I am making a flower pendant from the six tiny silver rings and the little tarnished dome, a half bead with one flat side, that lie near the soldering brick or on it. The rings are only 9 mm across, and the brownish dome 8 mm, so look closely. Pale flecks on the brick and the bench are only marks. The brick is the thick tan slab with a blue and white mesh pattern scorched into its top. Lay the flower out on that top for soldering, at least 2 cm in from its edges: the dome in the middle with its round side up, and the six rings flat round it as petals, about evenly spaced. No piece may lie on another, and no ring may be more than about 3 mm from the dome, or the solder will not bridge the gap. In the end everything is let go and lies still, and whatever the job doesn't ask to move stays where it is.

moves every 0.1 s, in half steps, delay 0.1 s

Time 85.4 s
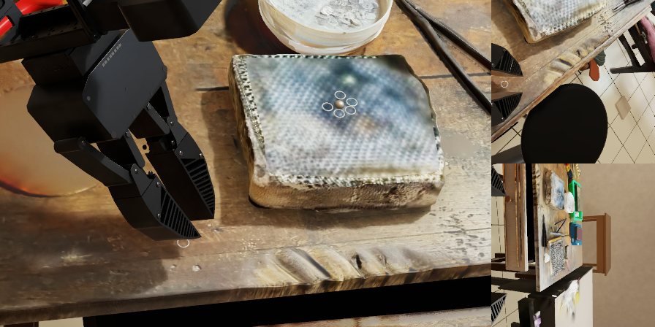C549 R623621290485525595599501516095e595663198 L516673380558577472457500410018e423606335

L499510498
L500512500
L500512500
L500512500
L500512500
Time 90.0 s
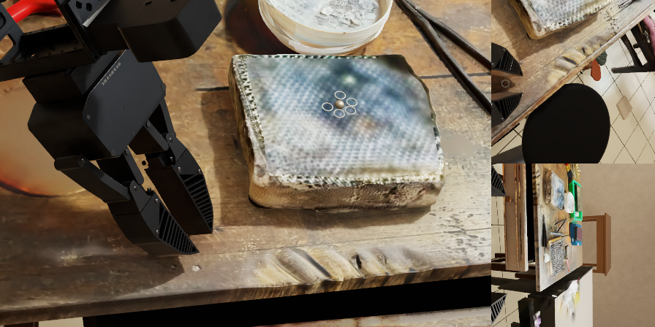C549 R623621290485525595599501516095e595663198 L516676379558577472457500410019e424608335

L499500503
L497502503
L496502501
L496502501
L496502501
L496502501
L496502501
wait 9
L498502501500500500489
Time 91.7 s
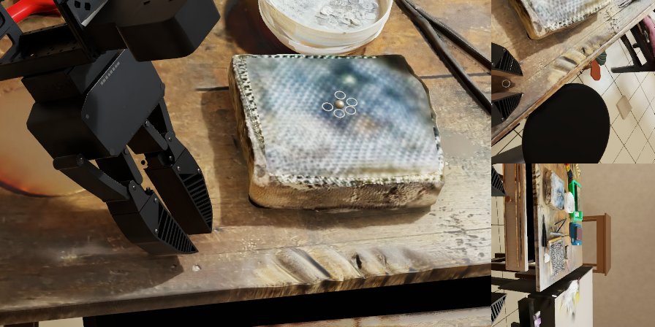C549 R623621290485525595599501516095e595663198 L516676379558577472456500410019e424608335

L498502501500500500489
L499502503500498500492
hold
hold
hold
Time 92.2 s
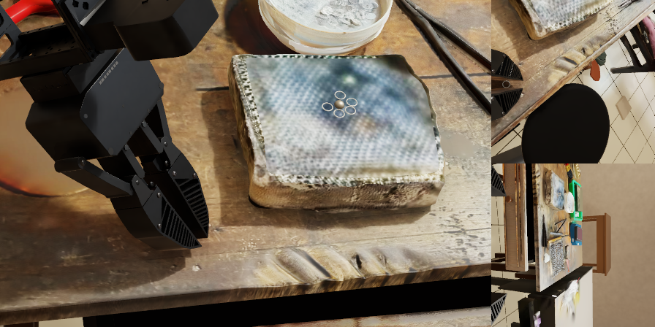C549 R623621290485525595599501516095e595663198 L516676379558576472457500410008e423608335

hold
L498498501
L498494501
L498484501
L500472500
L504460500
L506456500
